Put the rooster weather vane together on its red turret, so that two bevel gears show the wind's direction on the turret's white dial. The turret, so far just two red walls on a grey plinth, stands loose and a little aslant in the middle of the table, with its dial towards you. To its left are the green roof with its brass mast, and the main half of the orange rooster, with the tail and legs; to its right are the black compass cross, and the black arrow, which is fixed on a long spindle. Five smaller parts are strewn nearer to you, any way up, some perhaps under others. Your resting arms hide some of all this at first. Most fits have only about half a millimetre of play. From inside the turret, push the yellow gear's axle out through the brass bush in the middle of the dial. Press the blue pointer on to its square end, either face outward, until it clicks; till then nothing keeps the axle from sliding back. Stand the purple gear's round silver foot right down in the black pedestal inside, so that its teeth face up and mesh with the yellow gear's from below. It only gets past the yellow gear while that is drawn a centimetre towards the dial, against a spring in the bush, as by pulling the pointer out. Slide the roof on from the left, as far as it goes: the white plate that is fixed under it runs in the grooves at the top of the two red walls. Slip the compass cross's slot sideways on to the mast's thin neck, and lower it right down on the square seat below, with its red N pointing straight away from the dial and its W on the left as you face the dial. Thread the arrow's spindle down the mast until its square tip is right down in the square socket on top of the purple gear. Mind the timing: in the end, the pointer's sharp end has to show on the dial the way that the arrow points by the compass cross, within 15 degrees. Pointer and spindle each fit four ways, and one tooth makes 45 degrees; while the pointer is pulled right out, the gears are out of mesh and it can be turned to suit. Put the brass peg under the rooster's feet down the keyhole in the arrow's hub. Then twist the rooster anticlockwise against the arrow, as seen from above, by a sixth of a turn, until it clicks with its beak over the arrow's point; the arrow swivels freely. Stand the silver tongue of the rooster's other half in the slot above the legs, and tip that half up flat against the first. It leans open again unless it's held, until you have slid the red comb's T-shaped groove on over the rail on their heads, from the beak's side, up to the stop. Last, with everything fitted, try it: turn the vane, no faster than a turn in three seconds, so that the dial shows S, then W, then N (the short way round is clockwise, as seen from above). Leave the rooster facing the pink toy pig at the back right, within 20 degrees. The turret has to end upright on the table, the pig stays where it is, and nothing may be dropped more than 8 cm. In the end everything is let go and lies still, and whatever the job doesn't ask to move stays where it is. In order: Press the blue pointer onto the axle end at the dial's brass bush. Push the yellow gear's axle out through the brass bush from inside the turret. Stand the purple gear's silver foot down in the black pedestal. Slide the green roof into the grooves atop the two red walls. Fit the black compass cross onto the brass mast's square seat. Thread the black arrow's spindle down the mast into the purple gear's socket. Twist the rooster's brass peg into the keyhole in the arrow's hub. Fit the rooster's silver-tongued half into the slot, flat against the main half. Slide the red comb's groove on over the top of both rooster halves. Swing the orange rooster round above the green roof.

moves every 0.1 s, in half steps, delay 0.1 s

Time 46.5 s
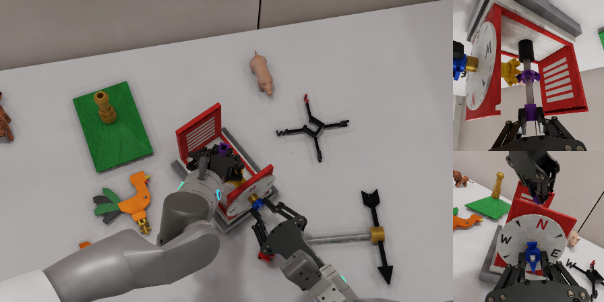C567 R512742329440502580573461556020e604681262 L497729348519569570403501525016e422661255

L501514496
L499514494
L499514494
L499514494
L499514494
L499514494
L499514494
L499514494
L499514494
L499514494
L499514494
L499514494
L499510494
L499504492
L499500492
